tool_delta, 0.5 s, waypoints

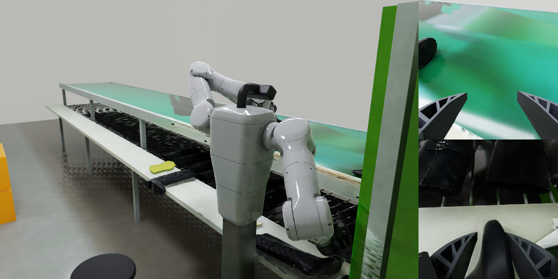R 479 751 1078, 52 79 33, 54 -1 -84, 39. L 334 366 1597, 41 62 66, 85 1 -53, 80. Camera 785, 0 25 97, 100 0 0

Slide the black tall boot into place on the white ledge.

R504499503499499501461 L504492503500500500500
